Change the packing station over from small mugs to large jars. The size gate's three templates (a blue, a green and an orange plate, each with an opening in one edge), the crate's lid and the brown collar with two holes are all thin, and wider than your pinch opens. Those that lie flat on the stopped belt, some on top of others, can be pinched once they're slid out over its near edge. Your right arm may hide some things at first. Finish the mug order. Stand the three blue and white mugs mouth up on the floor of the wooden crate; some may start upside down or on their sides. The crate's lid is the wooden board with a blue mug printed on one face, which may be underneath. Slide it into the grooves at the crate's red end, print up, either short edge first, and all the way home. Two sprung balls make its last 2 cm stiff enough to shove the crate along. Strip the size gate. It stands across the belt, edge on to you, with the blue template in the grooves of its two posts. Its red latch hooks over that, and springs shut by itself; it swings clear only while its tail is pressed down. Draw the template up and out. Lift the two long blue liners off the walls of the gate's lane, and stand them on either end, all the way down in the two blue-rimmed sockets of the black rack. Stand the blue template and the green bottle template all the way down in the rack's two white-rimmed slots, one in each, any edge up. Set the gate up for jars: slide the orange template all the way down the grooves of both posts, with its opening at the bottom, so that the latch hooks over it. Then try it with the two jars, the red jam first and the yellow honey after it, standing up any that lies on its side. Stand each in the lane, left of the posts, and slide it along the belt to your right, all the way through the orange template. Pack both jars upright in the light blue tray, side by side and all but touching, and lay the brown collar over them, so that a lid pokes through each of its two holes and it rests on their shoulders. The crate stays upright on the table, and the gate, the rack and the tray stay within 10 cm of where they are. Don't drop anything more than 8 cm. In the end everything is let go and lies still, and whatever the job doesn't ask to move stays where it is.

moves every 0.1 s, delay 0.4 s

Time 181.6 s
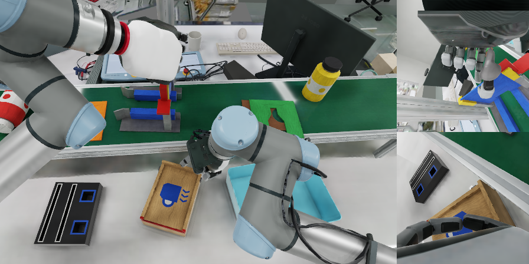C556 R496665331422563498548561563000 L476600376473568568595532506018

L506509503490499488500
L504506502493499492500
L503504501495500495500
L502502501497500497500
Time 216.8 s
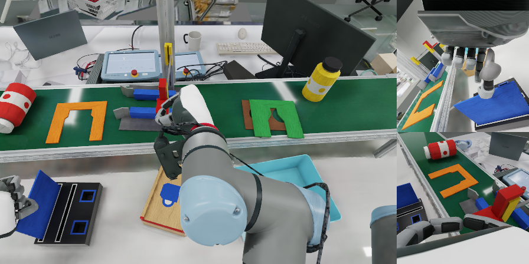C556 R482613342422549539544500590000 L389655297494587549600502507018

R503502502500499497500
R511506507499496491500
R521512513497493484500
R531516518496490477500
R536518520495489474500
R533515517496490477500
R525511512497493484500
R516506508498495490500
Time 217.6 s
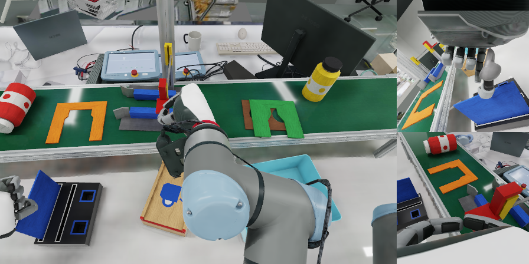C556 R484614344424554536542498591000 L389655296494587549600503507018

R509504504499497495500
R505502503500499497500
R503501502
R502501501
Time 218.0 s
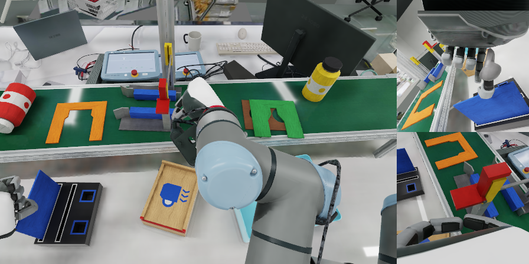C556 R491617347433568528534494594000 L389655296494587549600503507018

R502500501
hold
hold
hold
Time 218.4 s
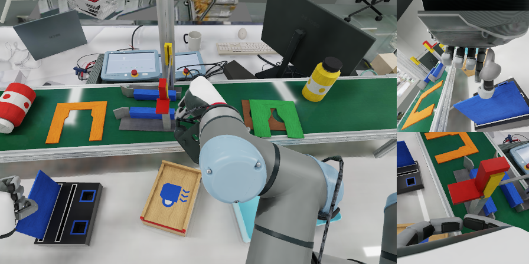C556 R493618348434571527532494595000 L389655296494587549600502507018

hold
R502502502499499499500
R508510508499498496500
R520521517498496491500
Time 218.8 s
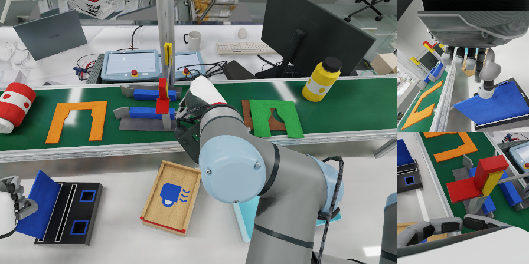C556 R493618348435571527532493595000 L389655296494587549600502507019

R535534528498494484500
R552545539497491478500
R569554549496489473500
R587560556495487469500
R603562561494486466500
R584547547495489474500
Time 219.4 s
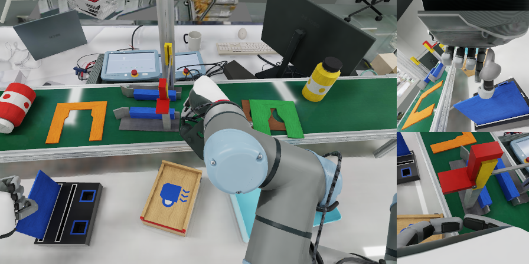C556 R498622352439576524529492595000 L389655296494587549600502507019

R593545547494489473500
R600542546493488473500
R611541547493487472500
R589532537494490478500
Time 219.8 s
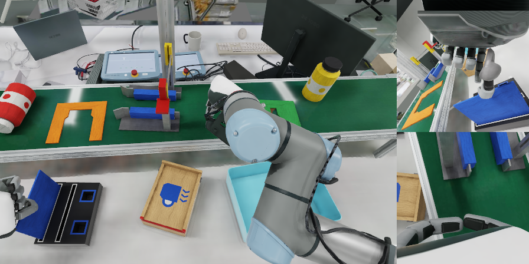C556 R517636364458589516517490598000 L389655296494587549600502507019

R590528534494490479500
R585524530494491481500
R579520526495492483500
R565516520496493487500
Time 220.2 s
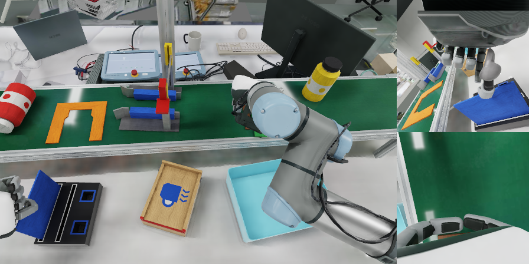C556 R540646375478597508506493600000 L389655296494587549600502507019

R545510513497495491500
R527506507498497495500
R514503504499498497500
R506502502
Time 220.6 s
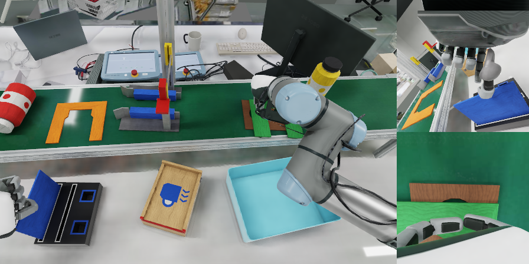C556 R561652383494600502497498600000 L389655296494587549600502507019

R503501501
hold
hold
hold
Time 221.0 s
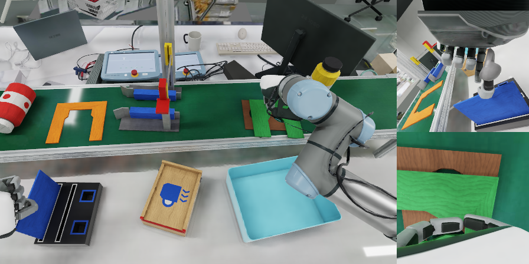C556 R569654385500600500494500600000 L389655296494587549600502507019

hold
hold
hold
R499502500
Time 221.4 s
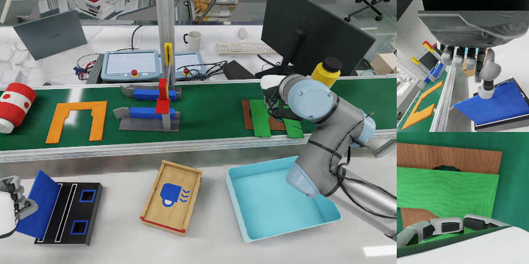C556 R570654385500600500493500600000 L389655296494587549600502507019

R499504500
R499506500
R499507499
R498507499
R498508499
R498507499
R498506499
R499505499
R499505499
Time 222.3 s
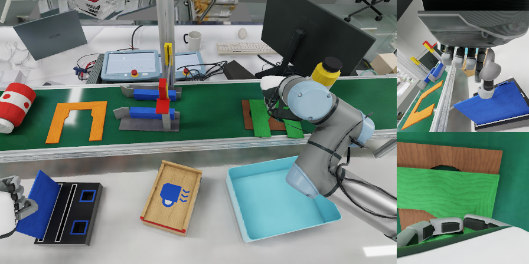C556 R570655386500600500494500600000 L389655296494587549600502507019

R499505499
R499505499
R499505499
R499505499
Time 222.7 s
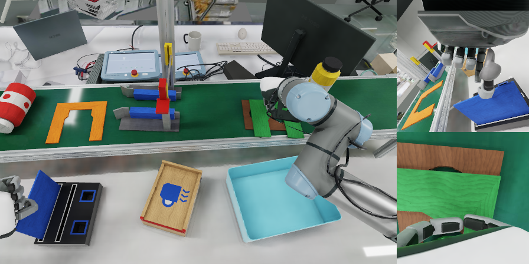C556 R570657385500600500494500600000 L389655296494587549600502507019

R499505499
R499504499
R499504499
R499504499
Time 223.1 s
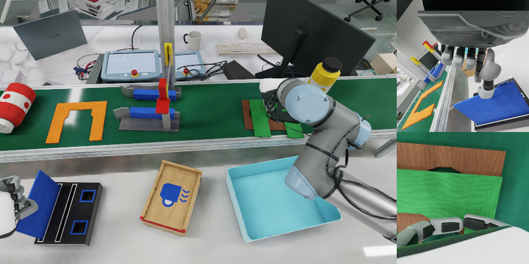C556 R570658385500600500494500600000 L389655296494587549600502507019

R499503499
R500503499
R500503499
R500503499
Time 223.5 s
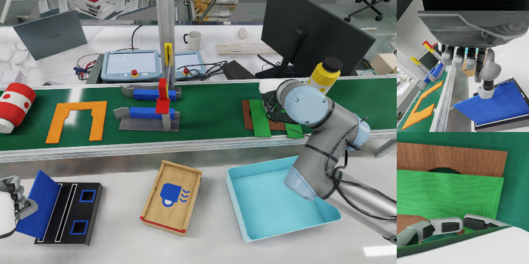C556 R570659385500600500493500600000 L389655296494587549600502507019

R500503498
R500503498
R500503498
R500503498
R500503498
R500503498
R500503498
R500503498
R500503498
R500502496
R500502494
R501502491
R501502488
R501503487
R501503486
R501503485
R501503485
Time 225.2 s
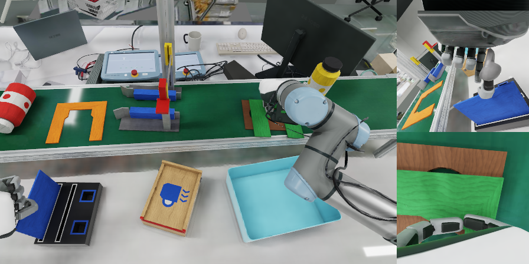C556 R570659385500600501494499600000 L389655296494587549600502507019

R501503485
R501503485
R501503485
R501503484
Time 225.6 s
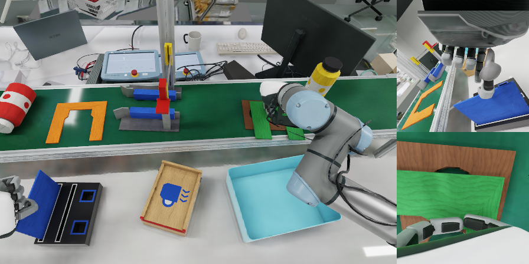C556 R570659383500600501494499600000 L389655296494587549600502507019

R501503484
R501503484
R501503484
R501502484
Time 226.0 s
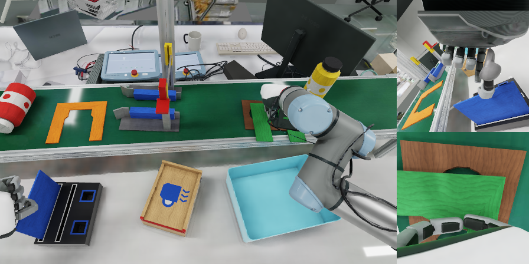C556 R570659380500600501494499600000 L389655296494587549600502507019

R501503484
R501503485
R501503485
R501503485
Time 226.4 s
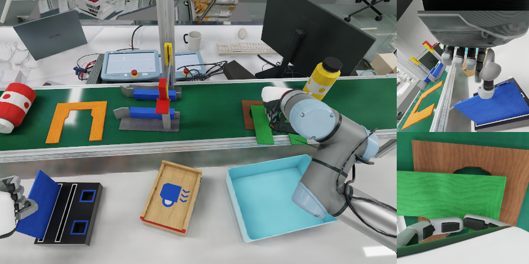C556 R570659376500600501494499600000 L389655296494587549600502507019

R501503485
R501502484
R501503484
R501503484
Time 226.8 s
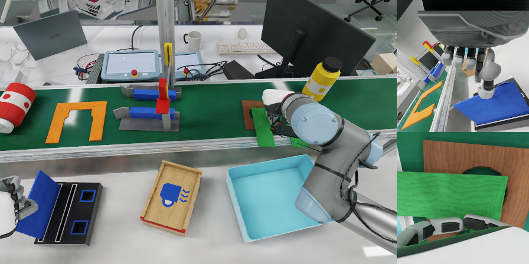C556 R571659374500600501494499600000 L389655296494587549600502507019

R501498487
R501494490
R500488493499500500514
R499483496499500500510
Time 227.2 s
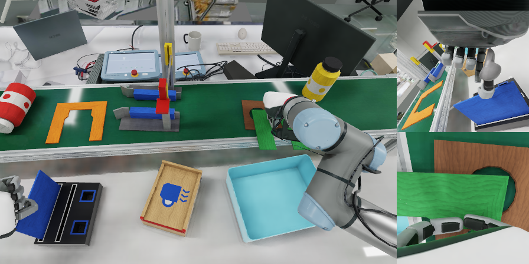C556 R571659371500600501494499600000 L389655296494587549600502507019

R499480498500500500507
R499477500500500500520
R499476500500500500520
R499481500500500500514
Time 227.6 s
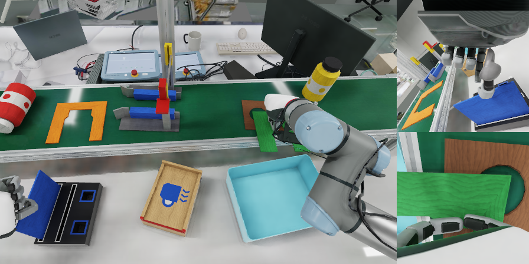C556 R571658368500600500494500600005 L389655296494587549600502507019

R499486500500500500505
R499491501
R499494501
R499495501
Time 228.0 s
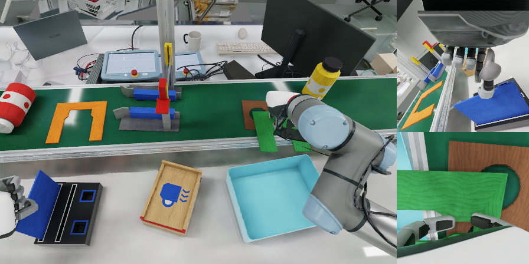C556 R571653368500600500494500600021 L389655296494587549600502507019

R499496500
R499498500
hold
hold
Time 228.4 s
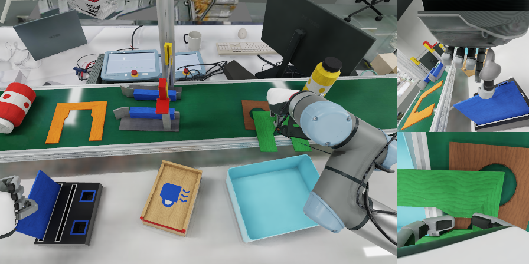C556 R571651368500600500494500600021 L389655296494587549600502507019

hold
hold
R513496504
R546483513
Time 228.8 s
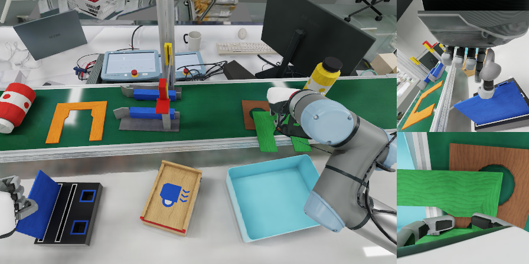C556 R571651368500600500494500600021 L389655296494587549600502507019

R591465522499501500500
R633446525
R616453520
R629444512
R594459505
R596456498501499500500
R580463495
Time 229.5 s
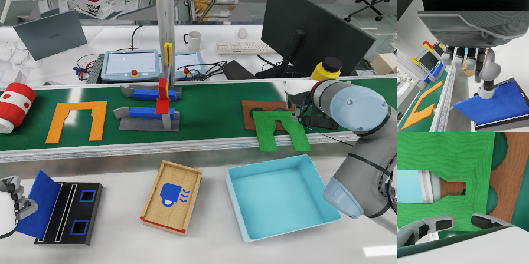C556 R593642373500600499494501600021 L389655296494587549600502507019

R559472495
R539482495
R522490497
R511495498
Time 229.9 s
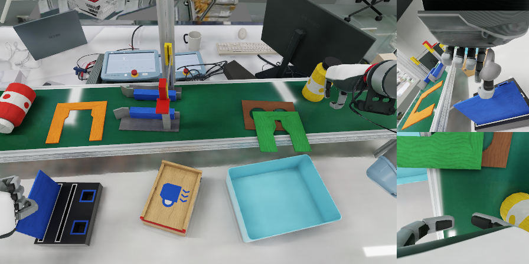C556 R615632374500600499494501600021 L389655296494587549600502507019

R505498499
R503499499
hold
hold
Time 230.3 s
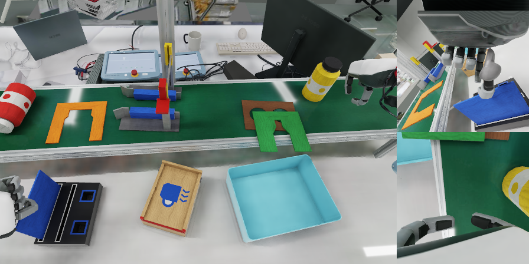C556 R626627373500600500494500600021 L389655296494587549600502507019

hold
hold
hold
L505499504501500500500
